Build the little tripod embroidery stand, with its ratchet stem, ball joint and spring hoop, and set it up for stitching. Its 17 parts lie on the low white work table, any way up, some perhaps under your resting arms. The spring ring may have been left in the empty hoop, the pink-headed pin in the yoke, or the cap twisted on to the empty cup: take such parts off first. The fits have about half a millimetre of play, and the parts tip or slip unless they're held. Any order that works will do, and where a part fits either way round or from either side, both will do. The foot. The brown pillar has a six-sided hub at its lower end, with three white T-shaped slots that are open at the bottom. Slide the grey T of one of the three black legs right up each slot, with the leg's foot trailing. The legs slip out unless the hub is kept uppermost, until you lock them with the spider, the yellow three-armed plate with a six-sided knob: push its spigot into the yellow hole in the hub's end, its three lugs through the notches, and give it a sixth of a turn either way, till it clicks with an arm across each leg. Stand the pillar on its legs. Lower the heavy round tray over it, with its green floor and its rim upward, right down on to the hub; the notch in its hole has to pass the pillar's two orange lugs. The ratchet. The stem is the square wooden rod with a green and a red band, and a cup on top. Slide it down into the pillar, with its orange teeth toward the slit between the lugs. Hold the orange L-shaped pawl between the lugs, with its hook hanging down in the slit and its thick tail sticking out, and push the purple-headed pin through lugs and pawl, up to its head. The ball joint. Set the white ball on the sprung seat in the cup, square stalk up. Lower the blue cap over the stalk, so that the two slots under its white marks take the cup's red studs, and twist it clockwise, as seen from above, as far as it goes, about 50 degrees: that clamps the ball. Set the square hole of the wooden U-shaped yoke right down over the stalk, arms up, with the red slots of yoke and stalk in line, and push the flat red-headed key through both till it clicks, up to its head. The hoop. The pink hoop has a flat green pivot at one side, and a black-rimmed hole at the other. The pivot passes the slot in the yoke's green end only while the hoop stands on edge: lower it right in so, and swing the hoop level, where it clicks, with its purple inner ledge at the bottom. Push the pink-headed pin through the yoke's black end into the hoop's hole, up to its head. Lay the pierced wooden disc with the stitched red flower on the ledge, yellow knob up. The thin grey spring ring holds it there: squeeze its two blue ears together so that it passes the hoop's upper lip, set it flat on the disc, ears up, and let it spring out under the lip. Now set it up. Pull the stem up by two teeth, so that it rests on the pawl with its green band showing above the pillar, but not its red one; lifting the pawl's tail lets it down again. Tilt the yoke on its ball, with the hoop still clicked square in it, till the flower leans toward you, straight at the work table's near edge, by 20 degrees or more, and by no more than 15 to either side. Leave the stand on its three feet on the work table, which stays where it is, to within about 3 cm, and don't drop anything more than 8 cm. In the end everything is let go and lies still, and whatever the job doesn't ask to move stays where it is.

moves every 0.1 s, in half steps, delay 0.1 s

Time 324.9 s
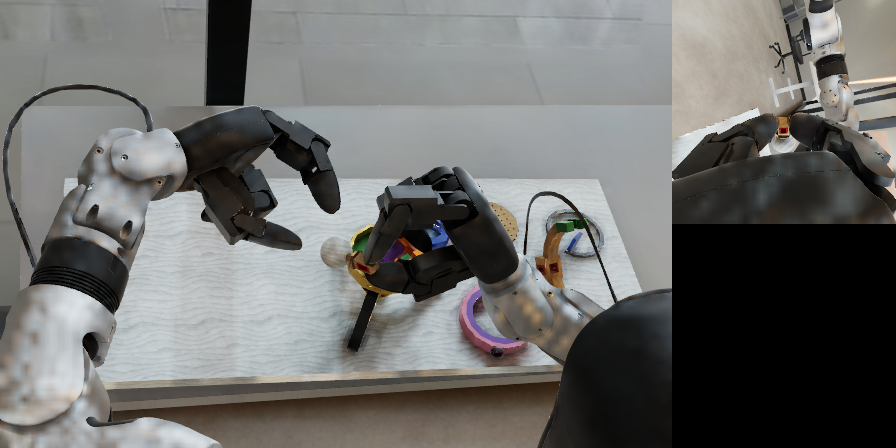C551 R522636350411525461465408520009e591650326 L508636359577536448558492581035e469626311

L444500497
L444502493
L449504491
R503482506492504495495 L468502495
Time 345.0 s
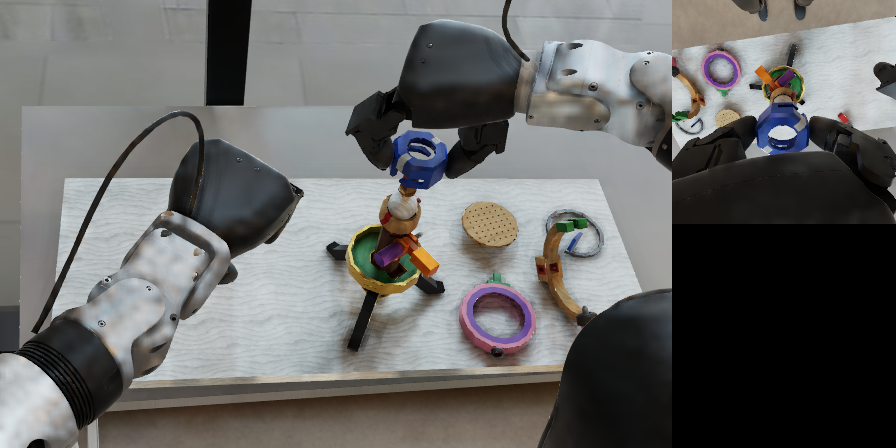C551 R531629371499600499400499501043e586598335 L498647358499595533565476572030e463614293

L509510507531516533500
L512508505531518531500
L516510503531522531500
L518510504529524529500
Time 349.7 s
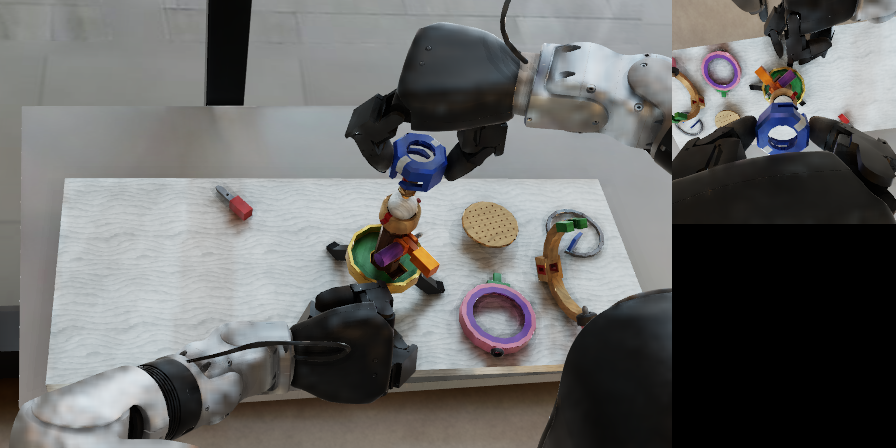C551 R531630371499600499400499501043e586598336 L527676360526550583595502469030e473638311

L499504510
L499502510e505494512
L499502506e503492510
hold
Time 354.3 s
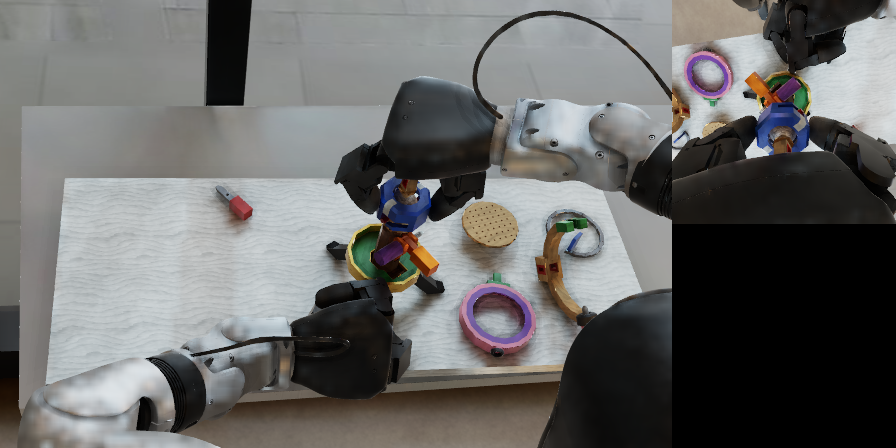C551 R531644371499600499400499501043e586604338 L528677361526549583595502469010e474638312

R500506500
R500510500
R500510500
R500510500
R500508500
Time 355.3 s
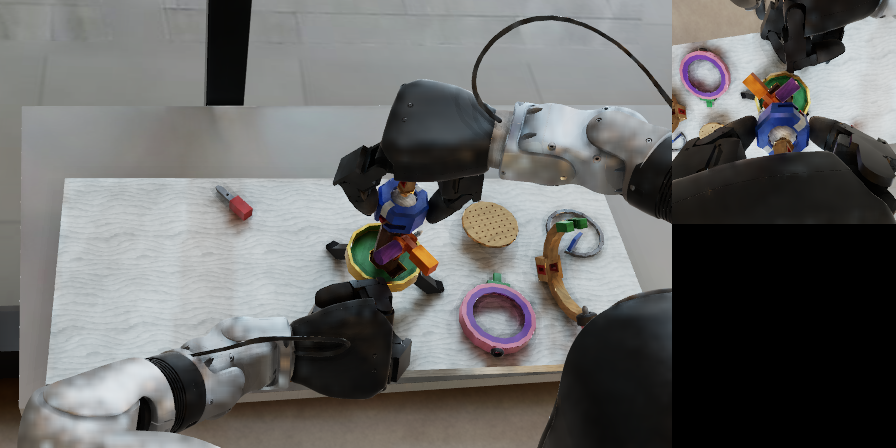C551 R531645372498600499400498501043e586605338 L527677361525549583595503469010e474638312

R502508498
R502508498
R502508498
R502506498
R502506498
R502506498
R502508498
R502506498500508498490
R500506498498516498490
R500506498498520498490
R502504500496522498490
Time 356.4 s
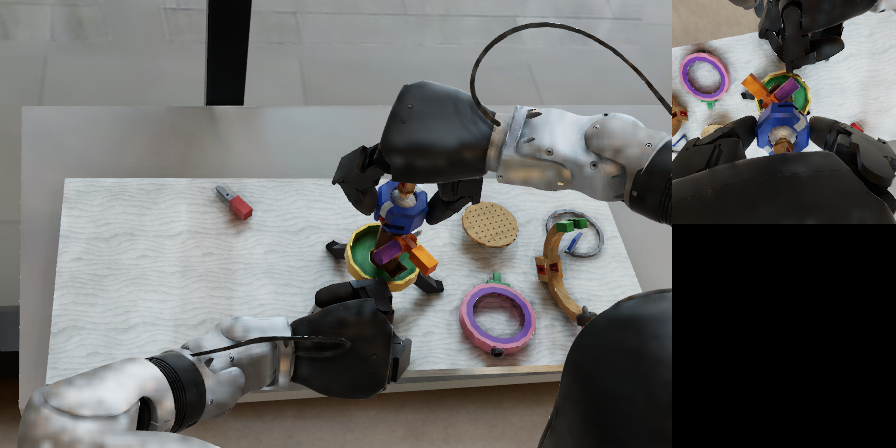C551 R531645372499600500400499508043e586604338 L527677361526549583595503469010e474638312

R502504500496530498490
R502502500496538500490
R502502500496542500490
R502502500496544500490
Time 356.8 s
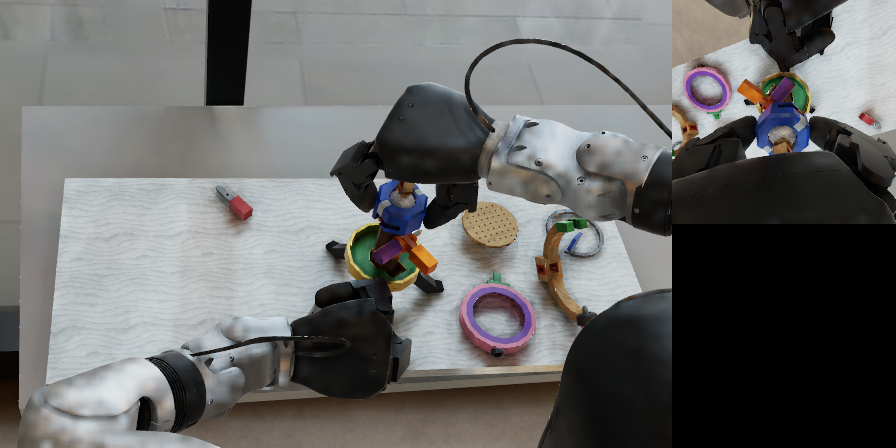C551 R531645372499600499404499527043e586602337 L527677361526549583595503469009e474638312

R502502500496544500490
R500502500496544500490
R500502500496544500490
R502502500496544500490
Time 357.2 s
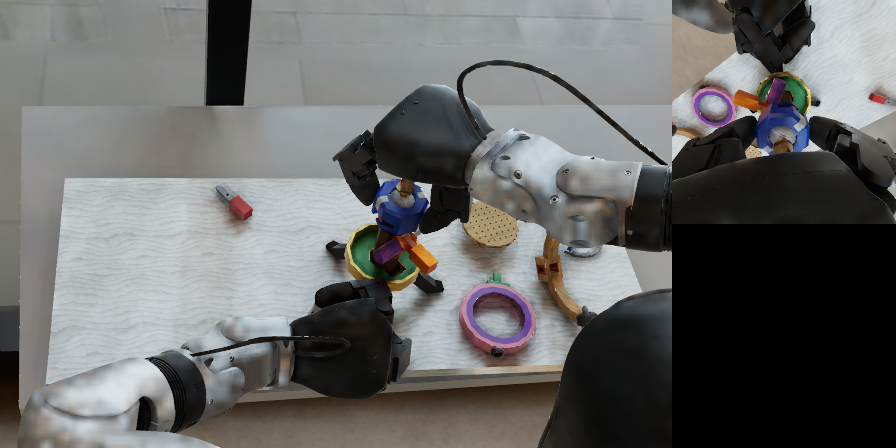C551 R530645372499600499414500551043e584601337 L527677362526549583595502469009e474638312

R502502498498544500490
R502502498498542500490
R502502498496542500490
R502502498496542502490
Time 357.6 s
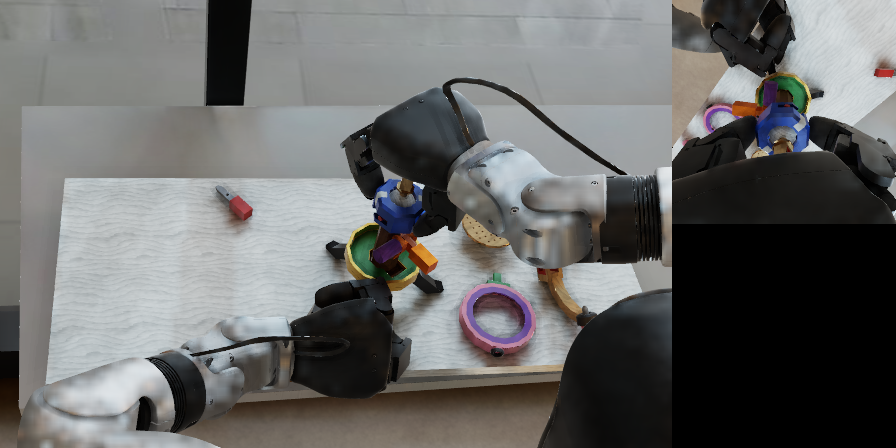C551 R530645372499600499429500571043e578601337 L527677361526549583595503469009e474638312

R502500500496544502490
R502502500496544502490
R502502500496544502490
R502502500496542502490
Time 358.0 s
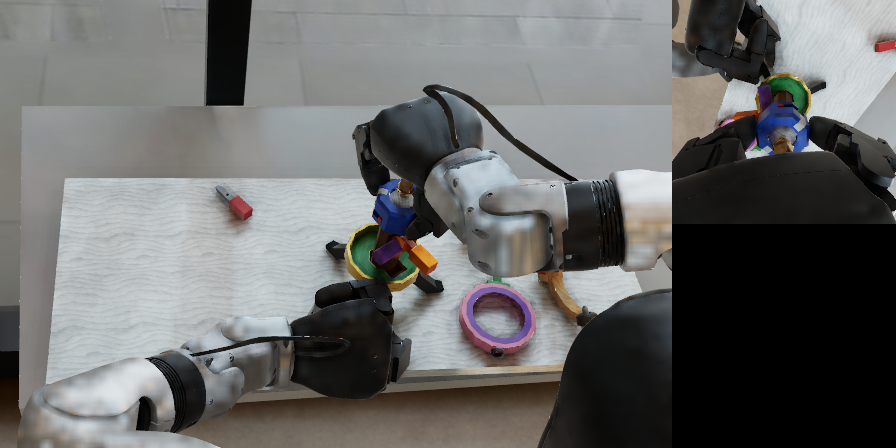C551 R530645373498600499450500587043e572602337 L527677362525549583595503469009e474638312

R504502500496528502490
R504500500498514502490
hold
hold
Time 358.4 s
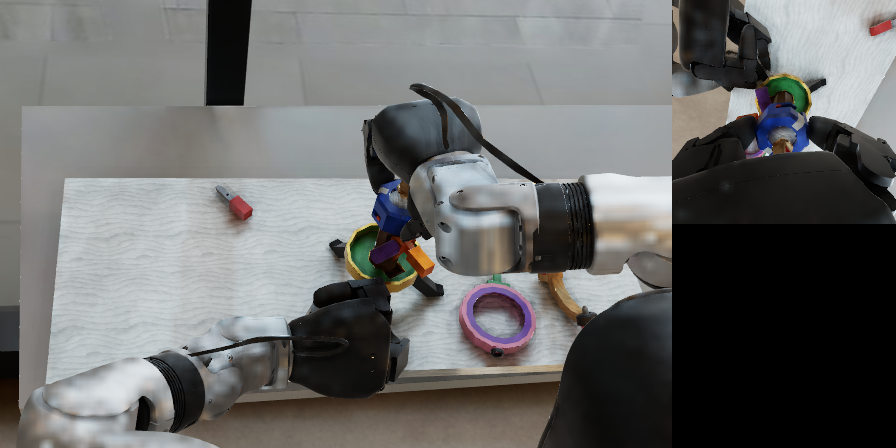C551 R530646372497600498461501592043e568604337 L527677362525550583595503469010e474638312

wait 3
R500502500 L500500500
R502500502
R502500502500500500524 L500500500500500500525
R502500502502500498524 L500500500500500500525
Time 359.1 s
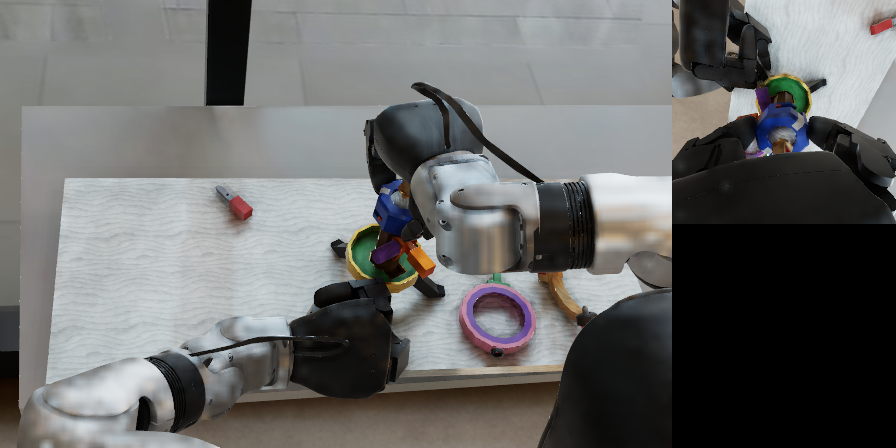C551 R531646372497600497461502592044e568604337 L527677362525549583595503469010e474638312

R502500502502500498521 L500500500500500500519
R502492504504500498514 L492506501498498504513
R501490506506500501510 L490506503498498504509
R501490506506500501508 L490506503498498504507
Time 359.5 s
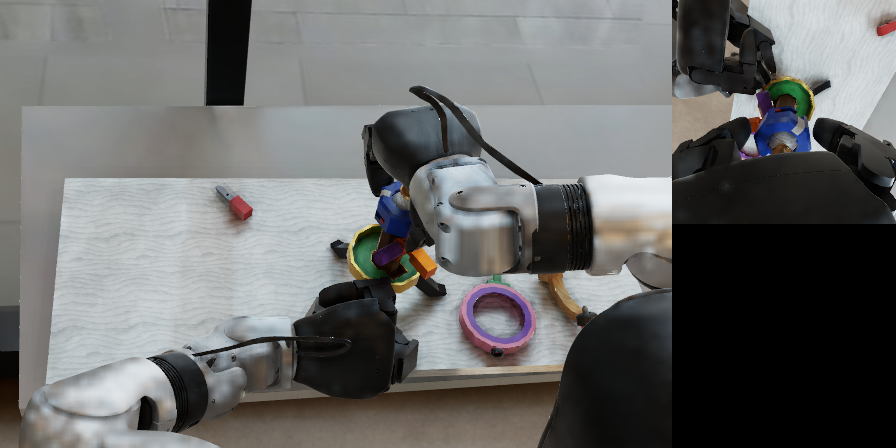C551 R531647372497600495461504592056e568604337 L528676361527549583595502468023e474638312

R499492506506500501506 L492506501500498504506
R500494502504500500506 L496502500500498502506
R500494502502500500505 L496502500500498500506
R498484502502500500505 L495496489500500500505
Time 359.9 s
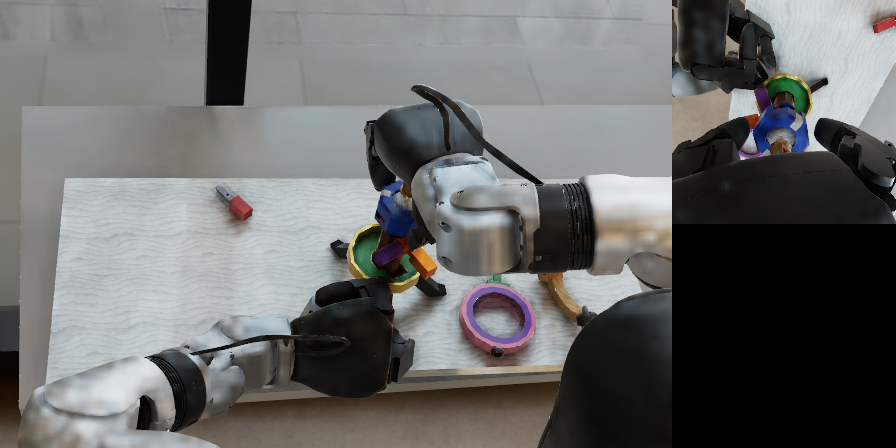C551 R531646372497600497461502592058e568603337 L527677362526549583595503469025e474637312

R500472502500500500505 L492488479500500500505
R502462502500500500505 L493480465500500500505
R504458500500500500505 L494478457500500498505
R506456499498498500476 L483478464498498500527
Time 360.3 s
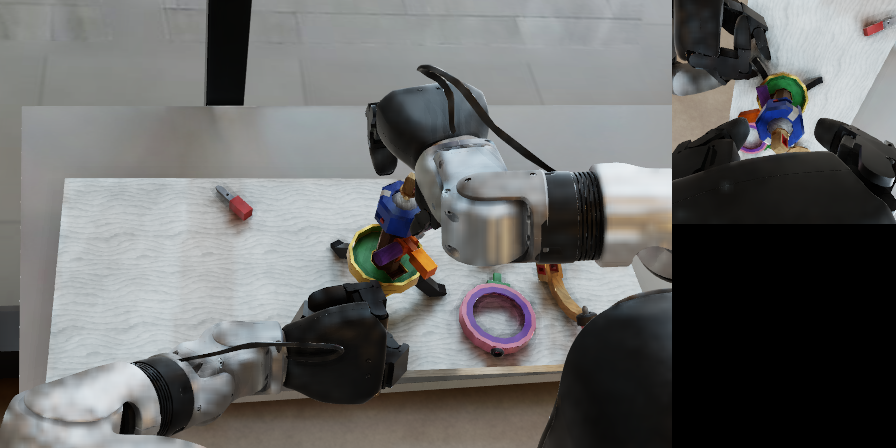C551 R530639373497600498460500592058e569598335 L525674357524549583595503470025e471634309

R510454499498498498475e508452477 L472478471498494500527
R512454497498494498482e512452475 L461480484498490502522
R515458493498492498491 L459480492496486502515
R517462493498492498500 L456478500496482502511
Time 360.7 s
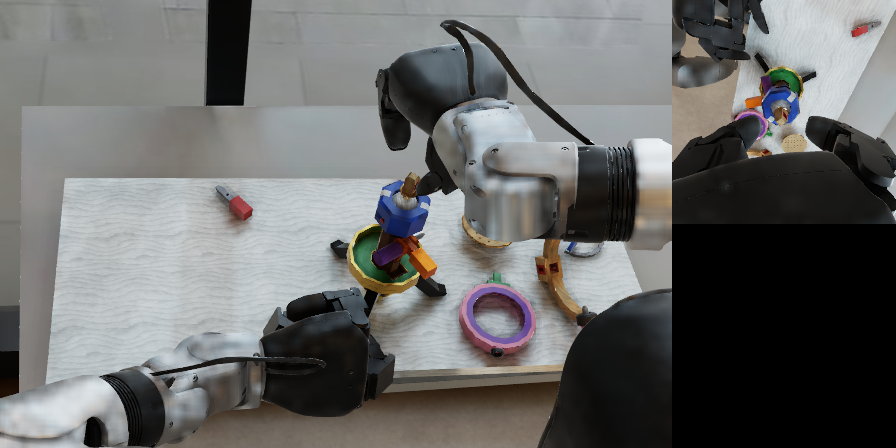C551 R532629373497600500457498590038e571590331 L518670354519550584597506475044e467629304

R515460493498492496500 L454478500496482502508
R523448494502486496500 L449480507494478501507
R531438495505480494500 L442480515492474503506
R533438491505476494500 L440482519492472503505
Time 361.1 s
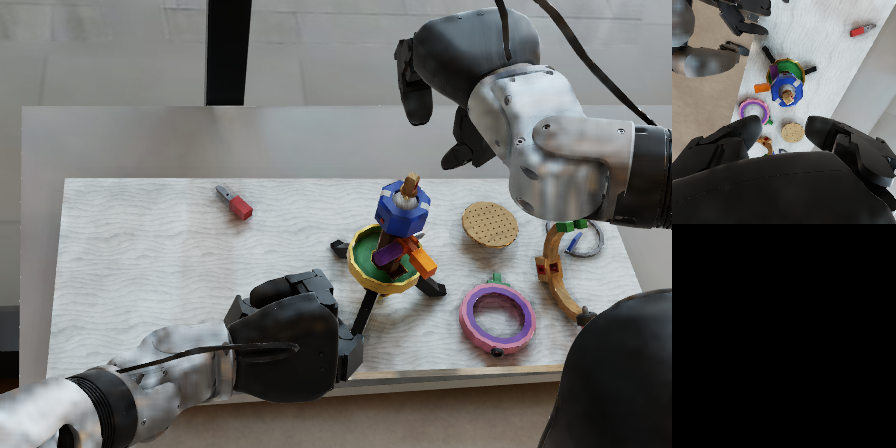C551 R536618371497600502450497587038e577584326 L509666356506553585599508487047e465624300

R537444489507470493500 L437480526493468505505
R543448488509466491500 L433482532491464505505
R533468489507472491500 L449486527494472503505
R531482487507470491500 L449490531493468505505
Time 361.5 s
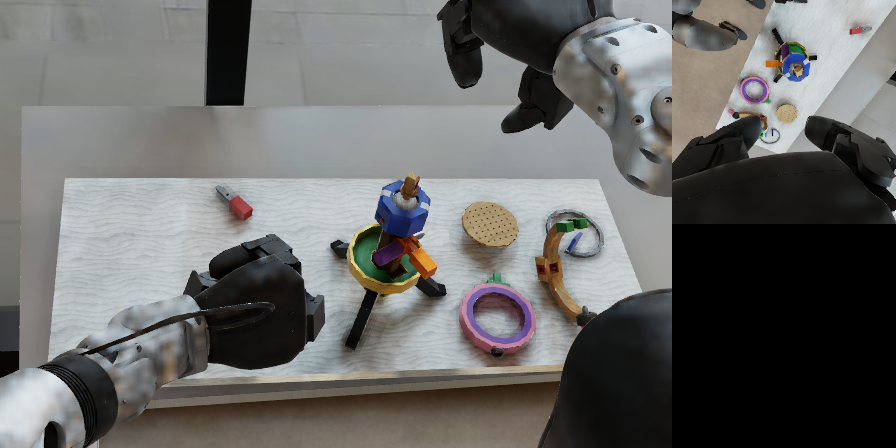C551 R543607369499600508436493577038e589580320 L498662361489555583599511505047e464620298

R539486488509466491500 L444488539493464507505
R549490486511460491500 L437484548491456507505
R548502484511456489500 L439486549489454507505
R546516482511454489500 L447490549489454505505
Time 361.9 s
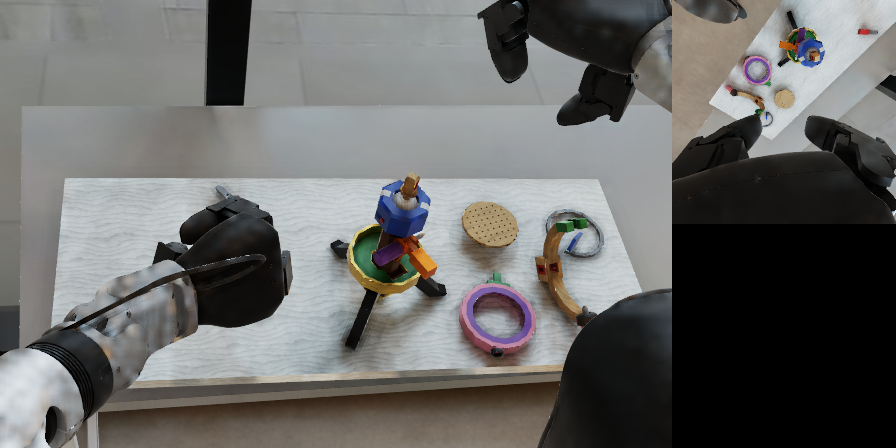C551 R551603367499599516421490561038e600583316 L490660368469558575595517526048e465619301

R546528482511454489500 L453492550491454505505
R544538482511454489500 L461492551491454505505
R544546484511454489500 L465492551491454505505
R544556484511454491500 L475494552492454503500
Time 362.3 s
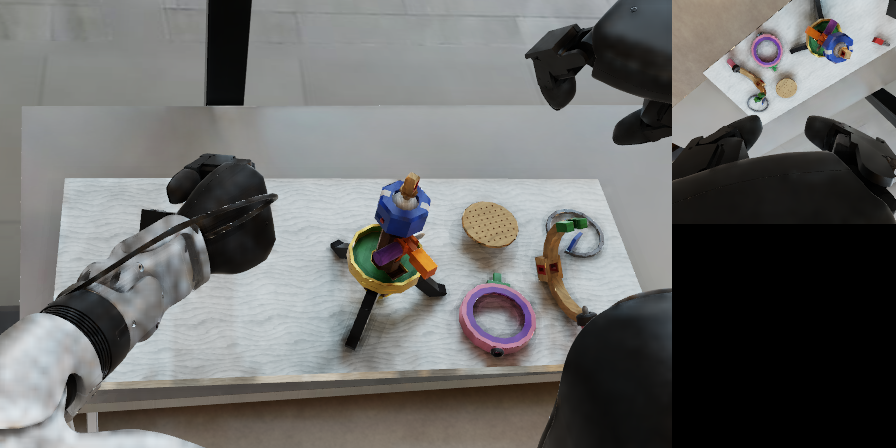C551 R561608365498597524408489538038e611590312 L484659377449560562585523548048e467620307

R544562484511456491500 L481498552492452503500
R542568484511458493500 L493502552492454503500
R539570486511458493500 L501506552494454503500
R527554488507468495500 L499502538498464502500
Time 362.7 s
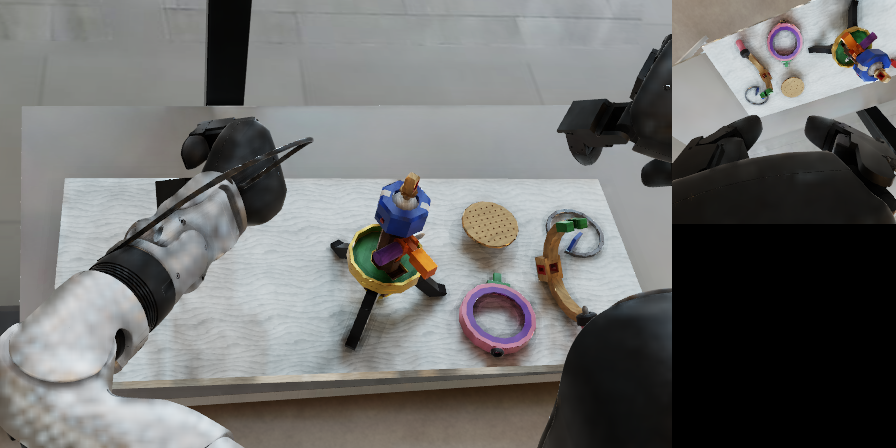C551 R570619363496595532401491514038e616596309 L485661386434561544570529566048e473624317

R525556490507472495500 L505510537498468502500
R525562490506472497500 L517518538496470500500
R529566493506472497500 L528522543498470500500
R527568492506472499500 L509522529500474502500
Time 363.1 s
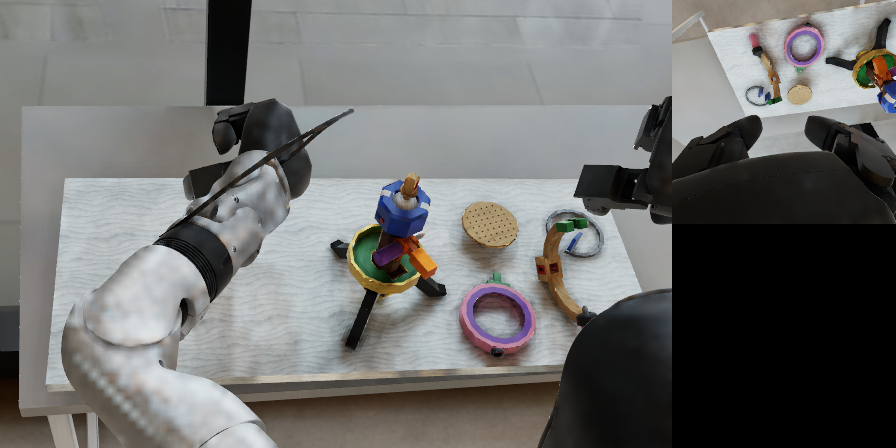C551 R576630361494593536400495497038e618600309 L491665392429563531559531575048e482628324

R525572494506474499500 L498522520502482502500
R525576494506474499500 L497524516502488502500
R522576498508476499500 L497516510502492502500
R520576500506478499500 L493504505
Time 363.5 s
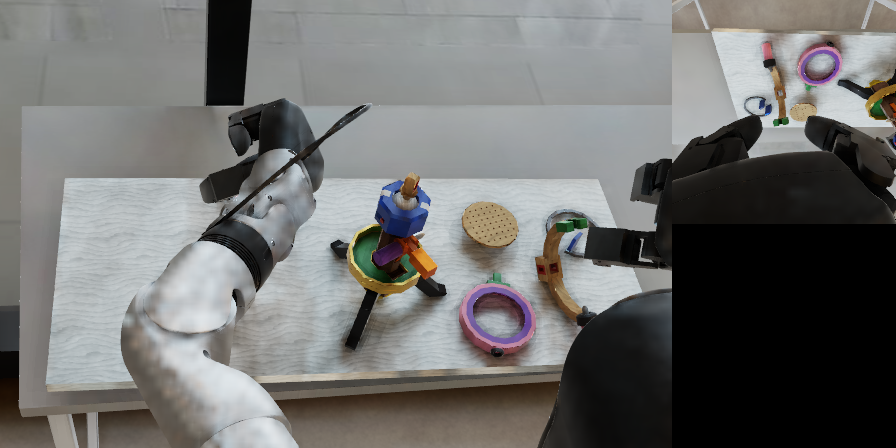C551 R581643360491592538402498481038e618603312 L493670395427563525553531579048e489631328

R518576502506480499500 L494498503
R516572503506482501500
R516564505506486501500
R512552505506490501500
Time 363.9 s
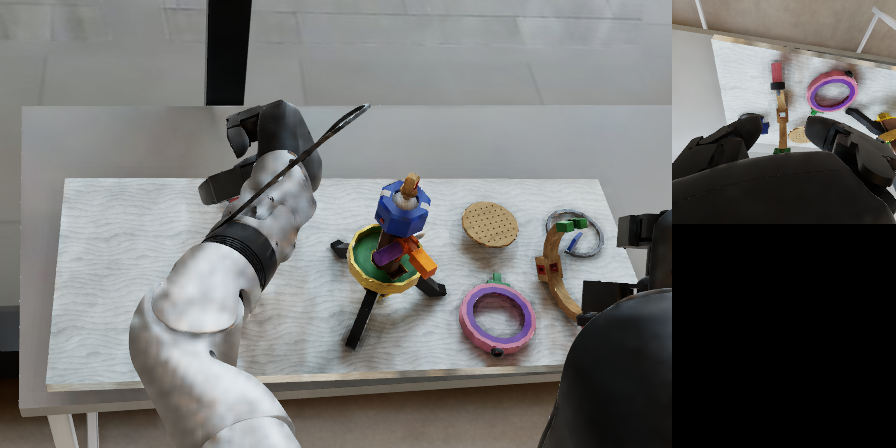C551 R584657360487591539405501468038e617607317 L492670395426563524552531580048e490631328

R510540505506494503500
R506530503502496502500 L500496502
R504526504 L500496502
R499524506 L502496502
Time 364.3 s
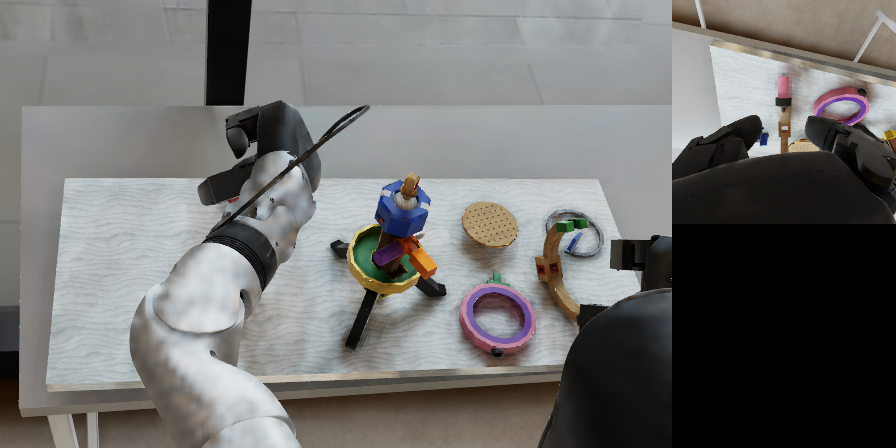C551 R585663361486590541407502464038e616611320 L492670395426562524552531580048e490631328

R499522506
R499518506500502504500
R499518506
R498518504
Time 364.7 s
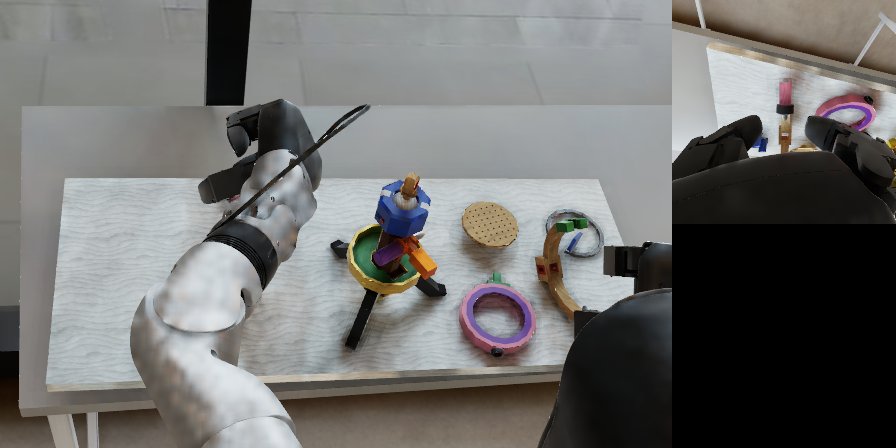C551 R585666362486590542407503463038e615613322 L492669395426562525552531580048e490631329

R498516504
R498510504
R498504502e504514496
Re505510494
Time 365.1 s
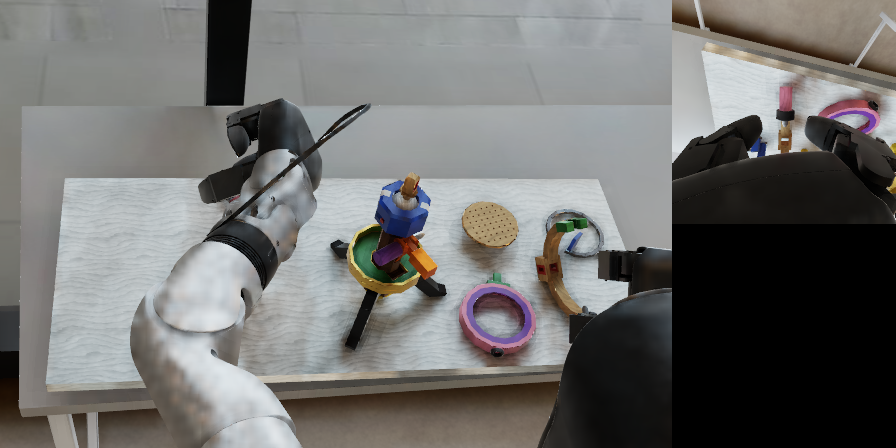C551 R585668362486590542407502463038e614615323 L492669395426562525552531580048e490631329

hold
hold
hold
hold
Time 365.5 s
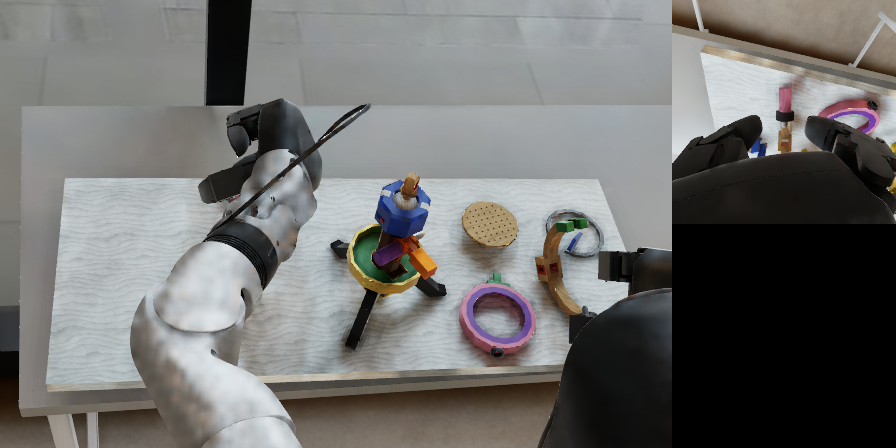C551 R585668362485590542407502463038e615615323 L492669395426562525552531580048e490631329

hold
hold
hold
hold
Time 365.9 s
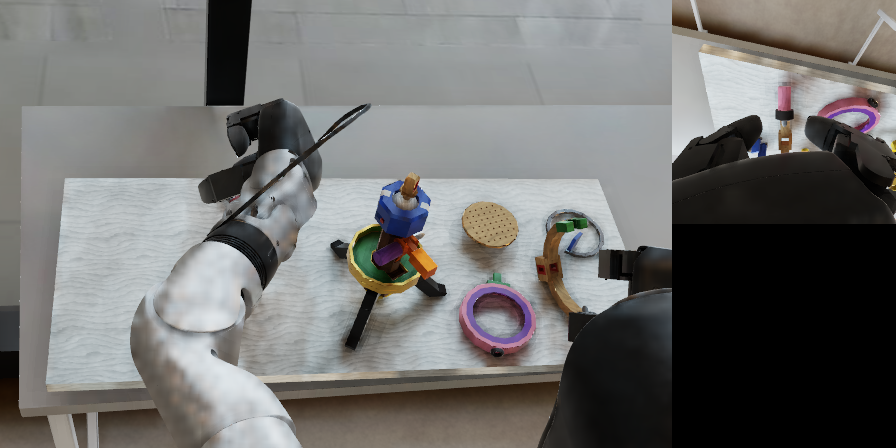C551 R585668362485590541407501464038e615615323 L492669395426562525552531580048e490631329

L500510500
L500520500
L498524500
L494526497
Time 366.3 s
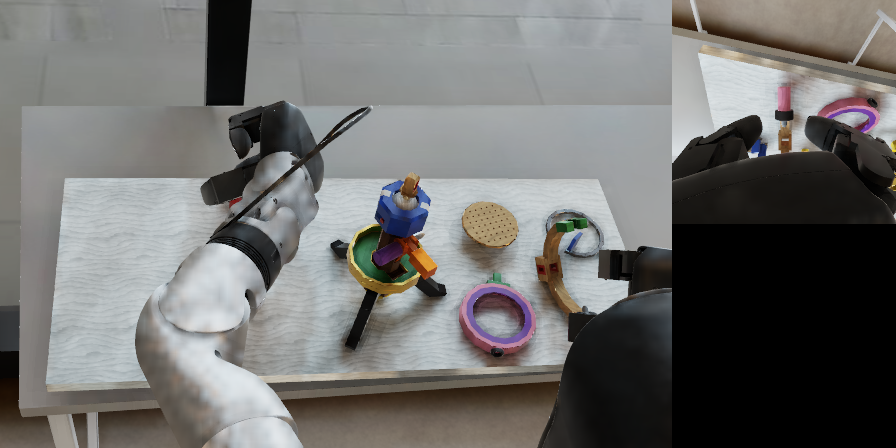C551 R585668362485590541407501464038e615616323 L492671396426562525552530580048e491632329

L494522497
L496518498
L496514498
L496512498
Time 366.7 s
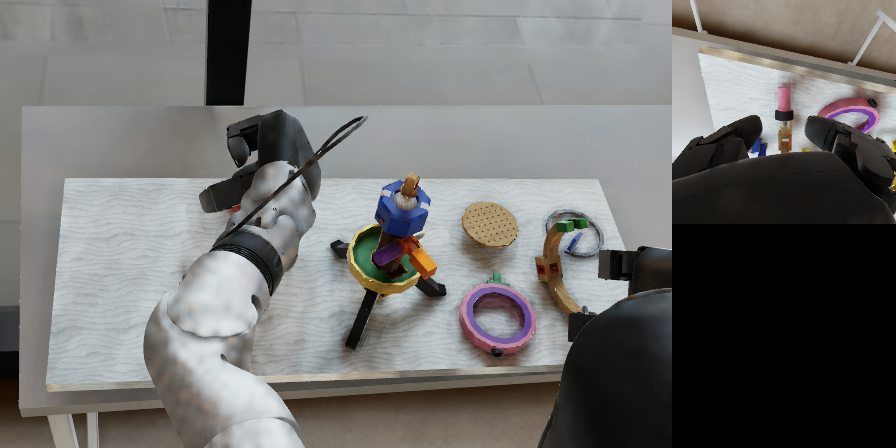C551 R585668362485590541407501464038e615616323 L492674396426562525552530580048e492634329

L499510488
L500510478
L505508470
L507504470
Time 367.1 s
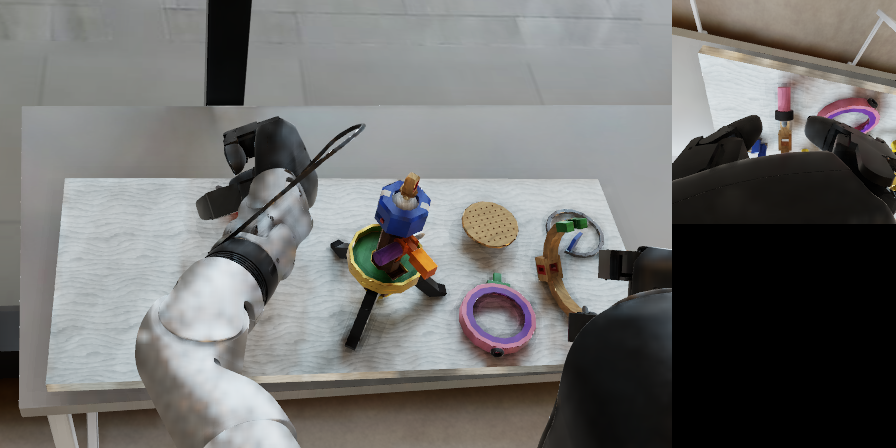C551 R585668362485590541407501464038e615616323 L491675393425562524551530580048e490634327

L507504470
L505504470
L505504470
L505504470
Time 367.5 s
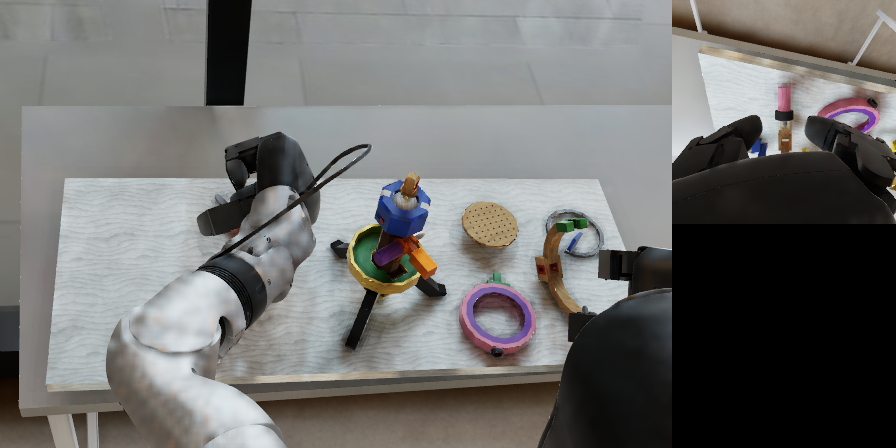C551 R585668362485590541407501464038e615616323 L492675388425562524551531580048e485634325

L505504470
L505504470
L505502470
L505502470
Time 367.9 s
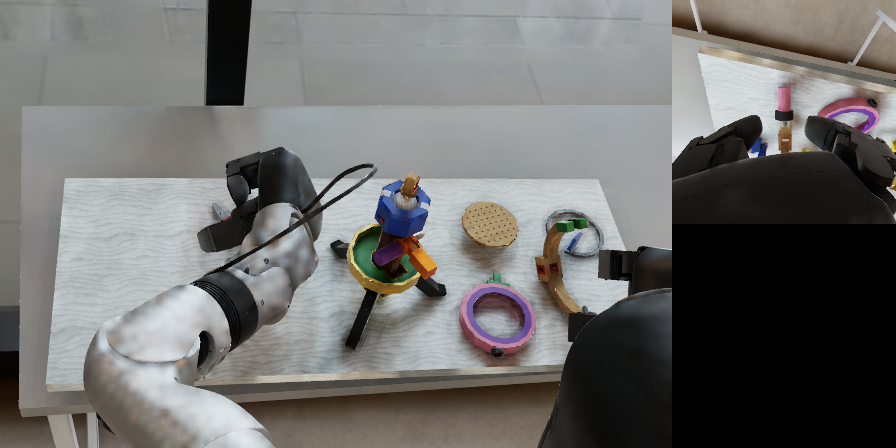C551 R585668362485590541407501464038e615616323 L493675383425562524551531580048e482634322

L503502470
L503504470
L503504470
L505504470
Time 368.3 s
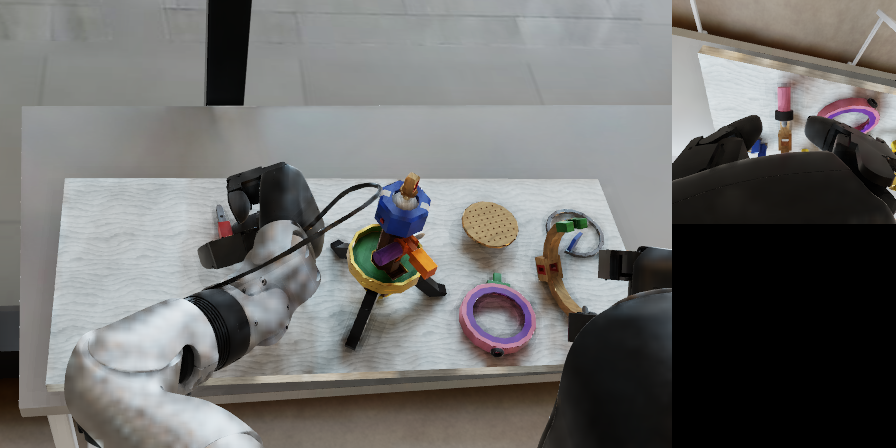C551 R585668362485590541407501464038e615616323 L493675379425562524551531580048e480635320

L505502470
L503502468
L503502468
L503504470
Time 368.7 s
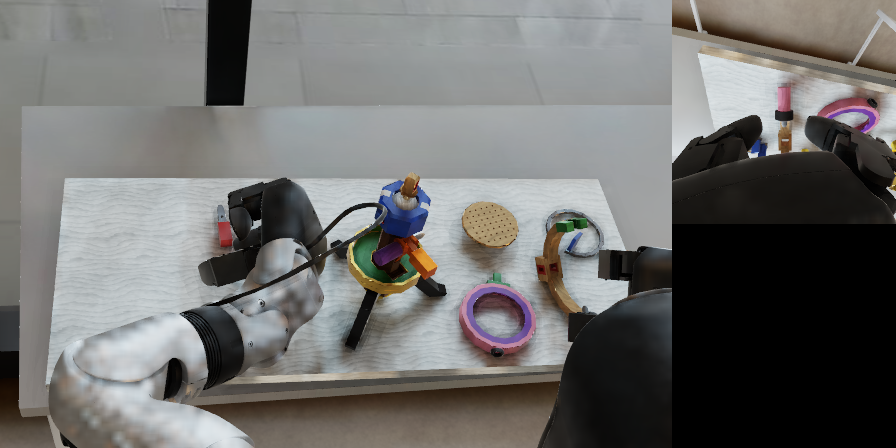C551 R585668362485590541407501464038e615616323 L494675374425562524551531580048e478635318

L505502470
L503502470
L503502468
L503504468
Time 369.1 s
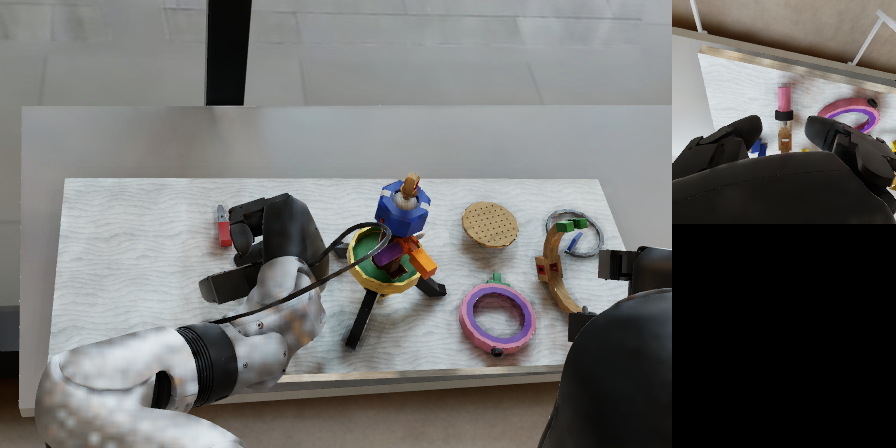C551 R585668362485590541407501464038e615616323 L494675369425562524551531580048e476635316

L502488482
L500472496
L500462504
L502462504
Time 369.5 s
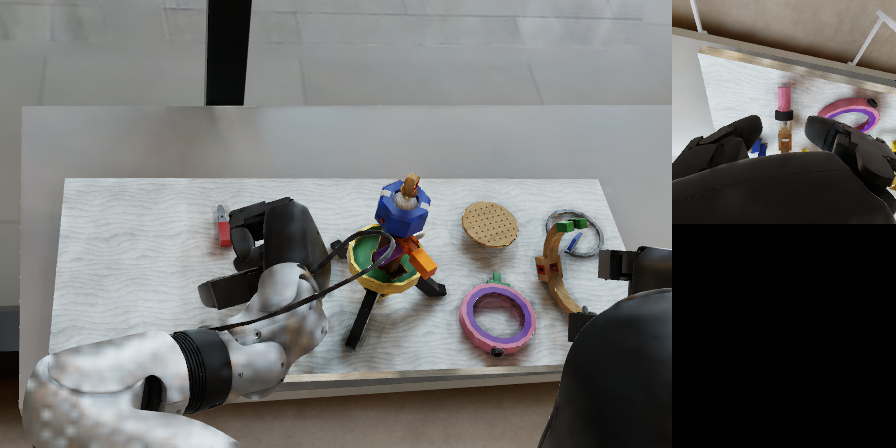C551 R585668362485590541407501464038e615616323 L494671368425561525551530580048e474633316

L500462504
L500462504
L500476502
L500492498
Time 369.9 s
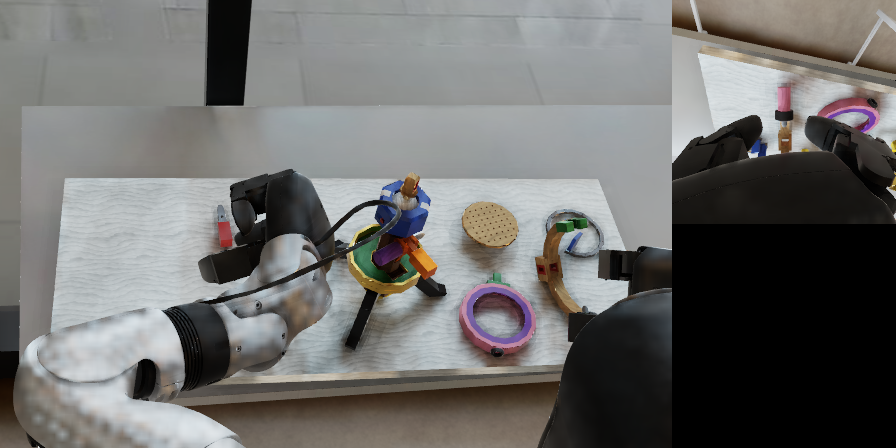C551 R585668362485590541407501464037e615616323 L494664370425561525551531580048e474629316

hold
hold
hold
hold
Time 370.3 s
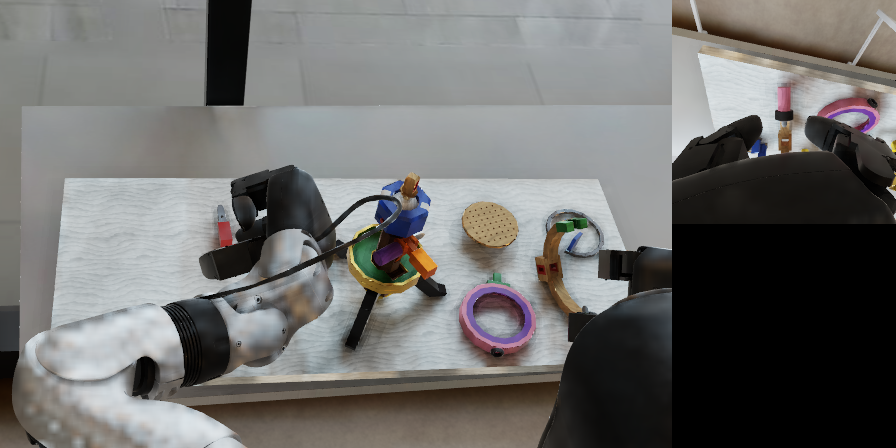C551 R585668362485590541407501464037e615616323 L494664370425561525551531580048e474628316

hold
hold
hold
hold
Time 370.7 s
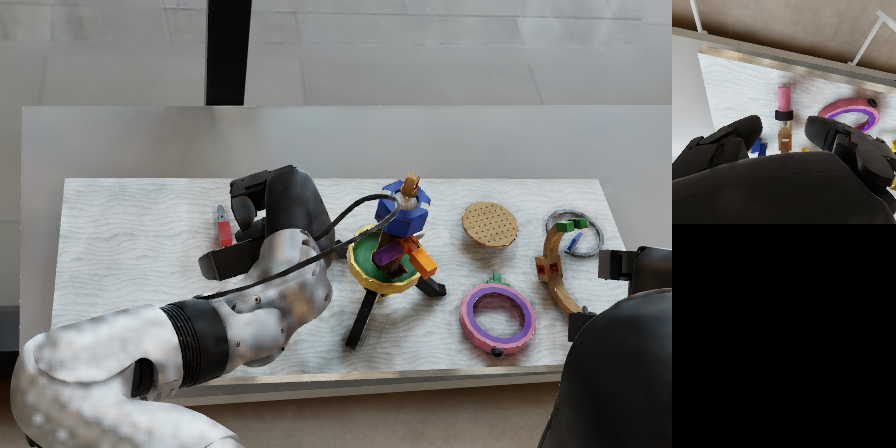C551 R585668362485590541407501464037e615616323 L494664369425562524551531580048e473629316

L508494505503498490477
L515486507506496480477
L513484513509494469484
L508488519509492463492
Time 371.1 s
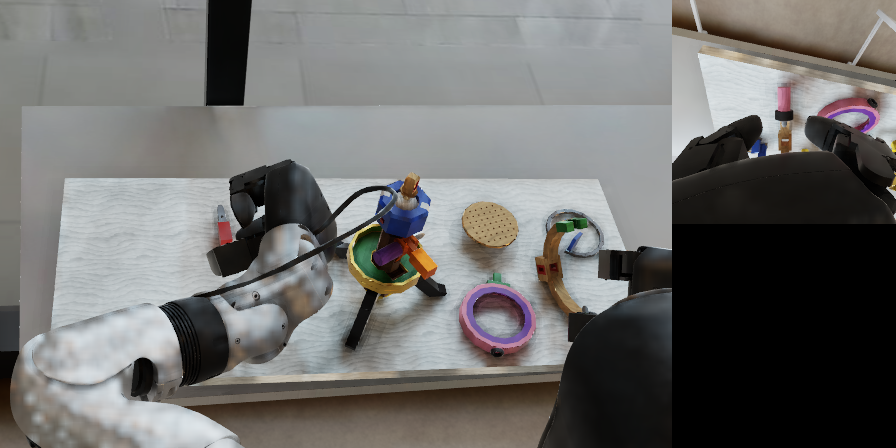C551 R585668362485590541407501464037e615616323 L496662370431568524552524582031e473629316

L502492522510492459500
L496492524510490459500
L492496525510490459500
L489496527512490459500
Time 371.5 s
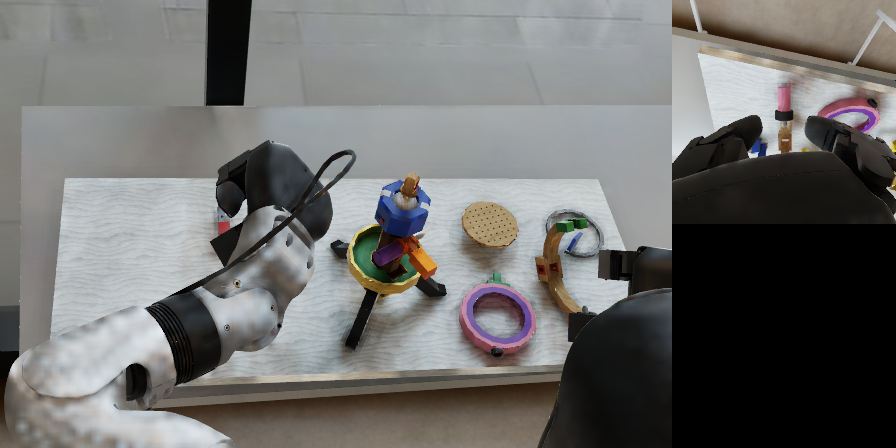C551 R585668362485590541407501464037e615616323 L496662374448582525552508585030e472630314

L487496527512488459500
L485496527512488461500
L485498529510490461500
L487502529510492459500
